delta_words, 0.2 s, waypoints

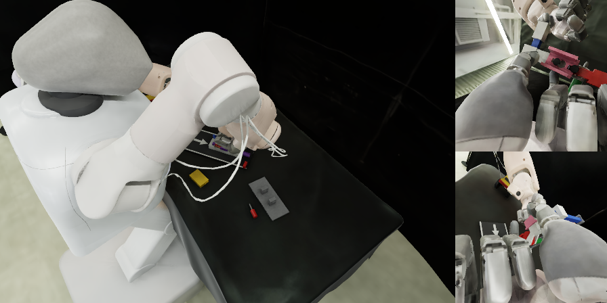R -42 694 662, -77 10 63, -4 -99 11, 31, tips -46 -77 199, -43 -115 198, -22 -78 97, -3 -80 91, 16 -85 80. L -28 711 746, 28 -41 -87, 81 58 -2, 34, tips -45 76 196, -43 118 197, -25 78 97, -3 80 93, 15 86 83. Camera 950, -1 79 61, 100 1 0

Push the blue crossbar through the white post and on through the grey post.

R right 4 away 5 tipaway 0 open 2t499500500i500501500 L away 1 tipaway 0 open 2t501501500i500500500m500500500
